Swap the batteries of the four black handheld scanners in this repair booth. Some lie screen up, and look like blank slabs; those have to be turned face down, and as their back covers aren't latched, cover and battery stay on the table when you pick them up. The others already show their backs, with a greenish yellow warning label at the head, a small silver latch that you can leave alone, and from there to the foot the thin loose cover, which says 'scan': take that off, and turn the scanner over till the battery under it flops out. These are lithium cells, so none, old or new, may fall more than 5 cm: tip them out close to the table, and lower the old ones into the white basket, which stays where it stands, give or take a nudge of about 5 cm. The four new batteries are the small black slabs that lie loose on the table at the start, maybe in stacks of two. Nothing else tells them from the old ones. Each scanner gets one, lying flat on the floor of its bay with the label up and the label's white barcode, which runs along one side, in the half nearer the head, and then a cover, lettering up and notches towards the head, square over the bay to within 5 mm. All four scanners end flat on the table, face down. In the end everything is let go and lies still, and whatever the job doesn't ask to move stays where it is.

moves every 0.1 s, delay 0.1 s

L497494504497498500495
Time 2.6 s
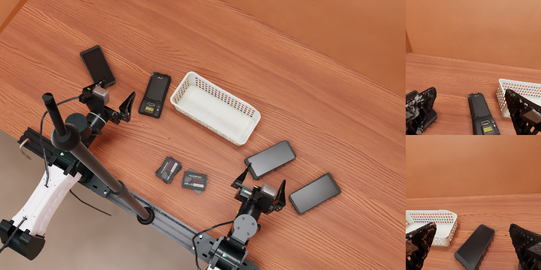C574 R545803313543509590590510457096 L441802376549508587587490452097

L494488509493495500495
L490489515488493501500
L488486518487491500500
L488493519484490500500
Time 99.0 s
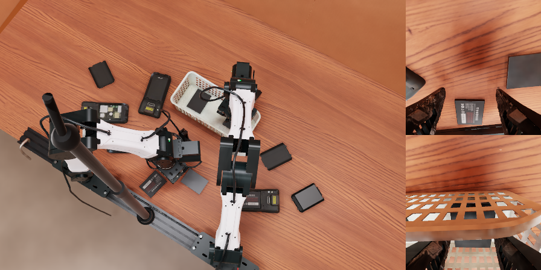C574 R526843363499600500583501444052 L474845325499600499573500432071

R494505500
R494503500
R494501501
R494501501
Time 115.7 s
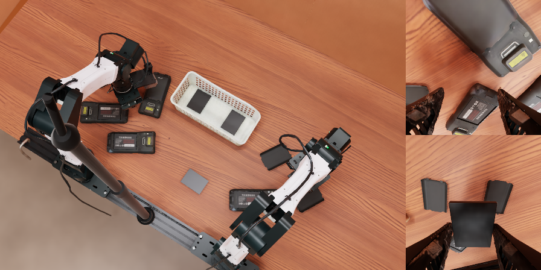C574 R572821315501600501560501420051 L442839382501600502547501412076

R474485534502492499500 L527493519501470498500
R473492535501492499500 L527493519501470498500
R472497535500492500500 L527493518501470498500
R471496535500492500500 L528494519501470498500
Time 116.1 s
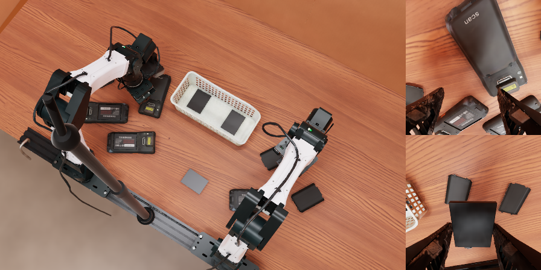C574 R562818325501600502568501427051 L450838386501600501569501428076

R472493535502493500500 L527494518501470498500
R471492535502493499500 L527494517501471498500
R471492534502494500500 L524494515501474498500
R470493534501494500500 L522494514501477498500
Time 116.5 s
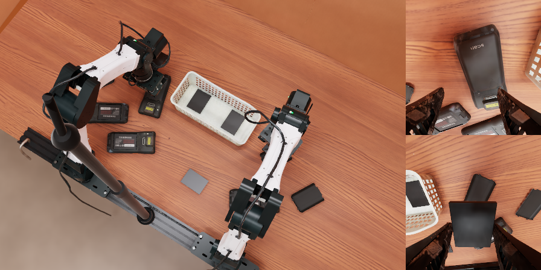C574 R553818336501600502575501434051 L457837390501600501586500449076

R470494534502494500500 L519495513501480498500
R470494535502495500500 L517495512501483498500
R470497534502495500500 L515497510501487498500
R470501534501496500500 L513499508501490498500
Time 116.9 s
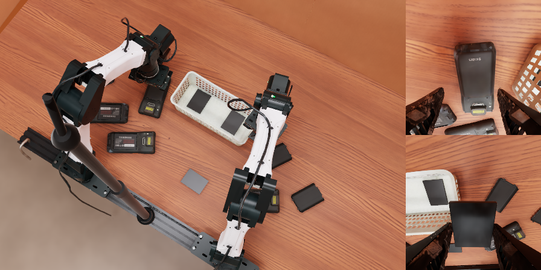C574 R543818346500600502580501440051 L461837392501600501594500466076

R470506532501496500500 L507506502500493500500
R471510531501496500500 L502512497498496501500
R471512530501497500500 L501512497498497501500
R472512532502497500500 L501513497
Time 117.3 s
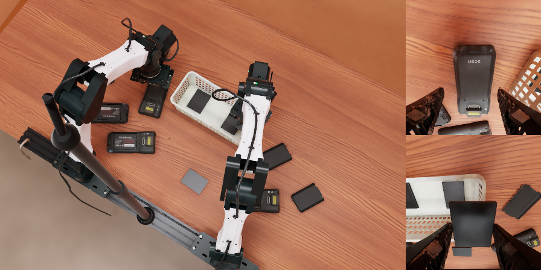C574 R533823355500600501583501444051 L461838392500600500596500472076

R476513530503498500500 L502510498
R480515527503498500500 L502508499
R487520514501500500500 L503506499
R492522504499500500500 L503506499
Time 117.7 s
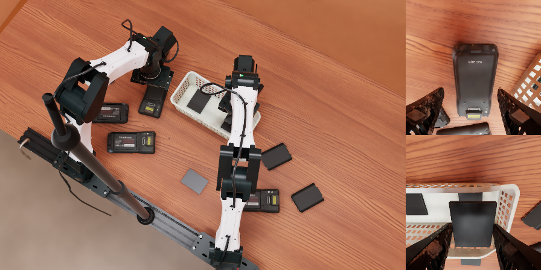C574 R526830363499600501585501447051 L461839392500600500596500473076

R495519497 L502506499
R496520494497500500500 L502505499
R496520497 L502504499
R496518498 L502502499
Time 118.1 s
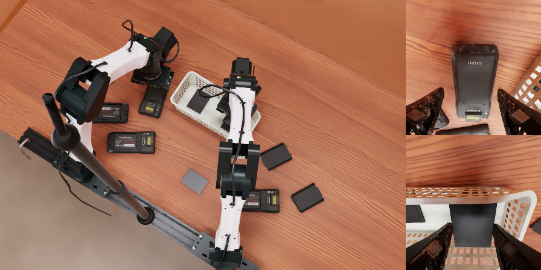C574 R526835363499600501584501446051 L461840392500600499596500473076

R496516498
R496514498
R496513498
R496513498
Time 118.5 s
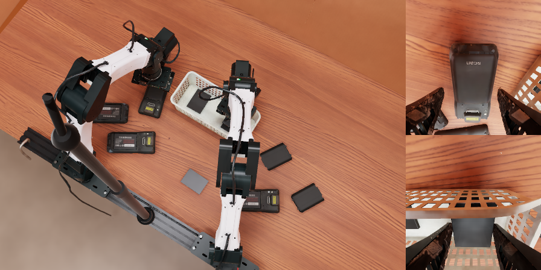C574 R526839363499600501584501446051 L462841391499600499596500473076

R496513498
R496511498
R496511498
R496508498
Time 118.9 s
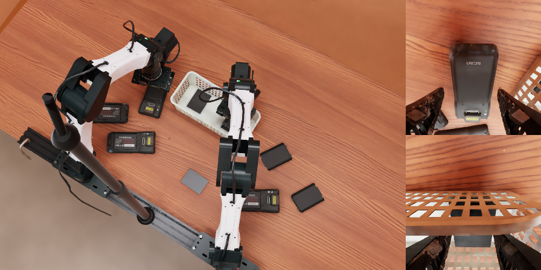C574 R526842363499600501584501446051 L462841391499600499596500473076

R496506498
R496505498
R496504499
R496504499
R496503499
